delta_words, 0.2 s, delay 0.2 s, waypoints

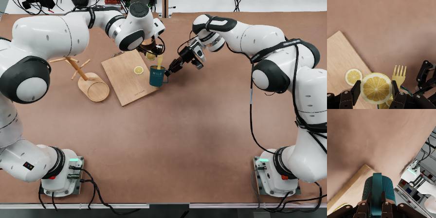R 14 940 564, -72 43 -54, 13 -68 -72, 18. L -73 865 635, 6 98 18, 98 -2 -18, 57. Camera 1041, -1 94 35, 100 1 0

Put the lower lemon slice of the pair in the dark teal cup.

R right 0 close 18 L right 32 down 3 near 24 tipaway 8 ccw 1 close 17
